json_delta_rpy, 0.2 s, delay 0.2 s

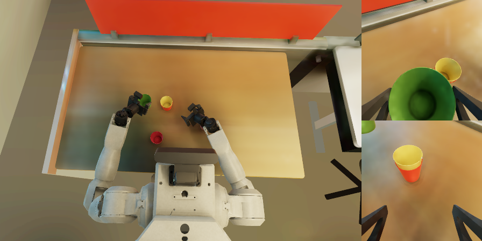R 512 -37 148, 58 60 -55, 72 -70 0, 89. L 555 222 224, 71 -46 -53, -54 -84 1, 78. Camera 54 18 1423, 30 -1 -95, 1 -100 1

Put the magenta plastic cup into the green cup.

{"right": {"position": {"x": -15.9, "y": -24.0, "z": -0.8}, "rotation": {"roll": 0.1, "pitch": 0.1, "yaw": -3.4}, "grip": 1.00}, "left": {"position": {"x": -0.3, "y": 1.1, "z": -0.9}, "rotation": {"roll": 0.1, "pitch": 0.2, "yaw": 0.1}, "grip": 0.82}}
